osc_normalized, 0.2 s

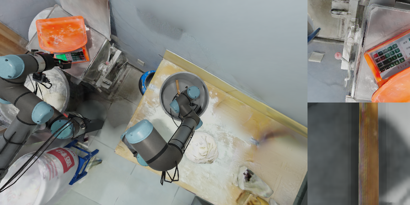R 464 -397 38, 0 0 -100, -47 88 0, 21. L 371 328 412, 46 0 -89, 3 100 2, 87. Camera 213 -137 1252, 12 -6 -99, 33 -94 10

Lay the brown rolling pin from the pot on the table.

[0.002, -0.002, 0.071, 0.000, 0.000, 0.000, 1.00, 0.000, 0.000, 0.000, 0.000, 0.000, 0.000, -1.00]
